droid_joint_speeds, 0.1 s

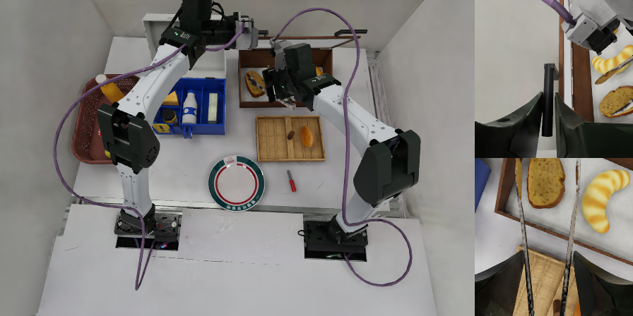R joints 26 107 86 -23 1 0, 450 -94 156, 64 29 -71, 43 -90 1, 57. L joints -22 120 117 -17 48 63, 522 -4 315, 33 -91 -25, -69 -5 -72, 11. Camera -26 25 839, 31 0 -95, 5 -100 2

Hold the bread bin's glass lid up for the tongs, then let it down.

[-0.03, 0.07, -0.22, 0.31, -0.10, -0.10, 0.38, 0.00, 0.00, 0.00, 0.00, 0.00, 0.00, 0.94]
